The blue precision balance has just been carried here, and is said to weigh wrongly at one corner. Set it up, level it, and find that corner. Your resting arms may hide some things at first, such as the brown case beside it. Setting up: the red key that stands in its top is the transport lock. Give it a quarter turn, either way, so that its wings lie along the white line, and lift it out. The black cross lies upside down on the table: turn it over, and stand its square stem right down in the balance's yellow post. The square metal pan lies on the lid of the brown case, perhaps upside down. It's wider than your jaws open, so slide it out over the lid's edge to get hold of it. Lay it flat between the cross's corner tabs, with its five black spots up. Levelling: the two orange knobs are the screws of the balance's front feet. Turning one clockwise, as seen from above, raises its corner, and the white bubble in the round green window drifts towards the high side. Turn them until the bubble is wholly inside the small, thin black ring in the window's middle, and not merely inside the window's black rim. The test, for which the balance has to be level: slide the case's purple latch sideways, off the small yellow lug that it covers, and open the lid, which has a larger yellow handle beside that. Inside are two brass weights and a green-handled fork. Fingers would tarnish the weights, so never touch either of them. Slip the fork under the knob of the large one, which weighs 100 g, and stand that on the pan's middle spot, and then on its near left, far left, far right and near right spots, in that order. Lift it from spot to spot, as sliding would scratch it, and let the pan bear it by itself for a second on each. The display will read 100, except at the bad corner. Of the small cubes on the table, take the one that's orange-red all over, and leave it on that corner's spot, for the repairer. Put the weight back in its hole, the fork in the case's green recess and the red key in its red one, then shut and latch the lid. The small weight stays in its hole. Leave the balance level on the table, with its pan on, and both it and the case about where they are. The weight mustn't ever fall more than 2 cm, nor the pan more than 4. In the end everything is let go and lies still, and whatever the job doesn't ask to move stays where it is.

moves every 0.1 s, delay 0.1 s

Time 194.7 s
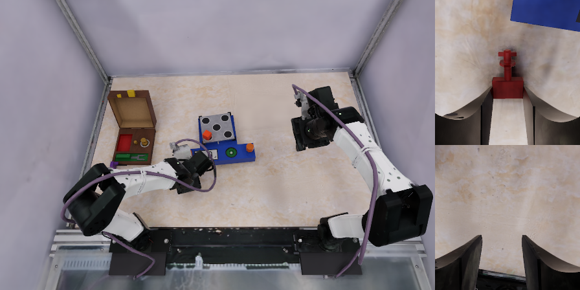C561 R564707363492590542598498522044 L465744344486587547597501525033

L500500500500500500468
L500500500500500500468
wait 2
L500495500
L500490500
L491477504
L482464508499500500490
L471461515498500500490
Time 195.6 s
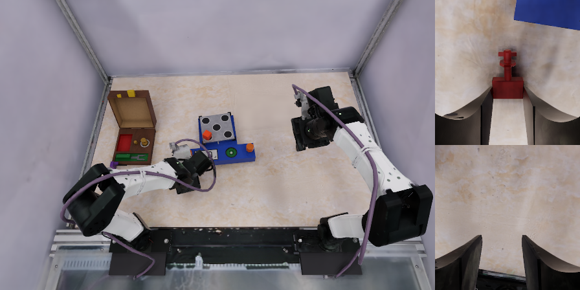C561 R564707363492590542598498522044 L463743344485587546597503526033

L465464518
L461474516497503502490
L459481512495505503490
L461481514495506503490
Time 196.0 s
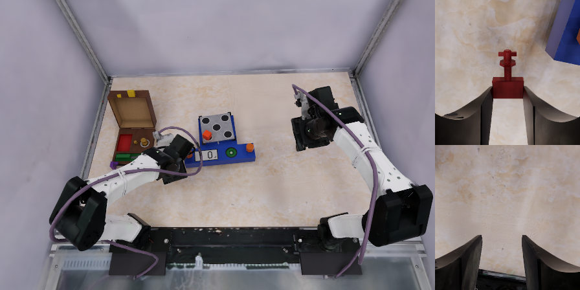C561 R564707363492590542598498522044 L451735350483588545595502531033

L463478517497506501490
L465475520498507501490
L466475521499507500490
L465475521499508500490
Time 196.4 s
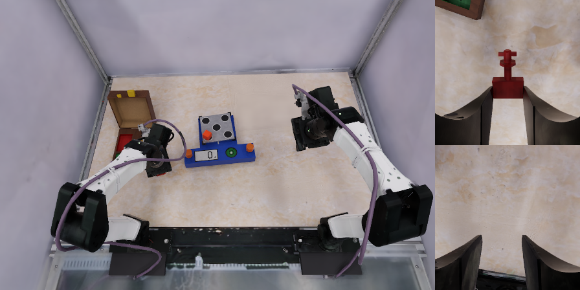C561 R564707363492590542598498522044 L438732355481590540595506531033

L465477522499508500490
L465480522498508501490
L466482522497509501490
L467484524497510500490
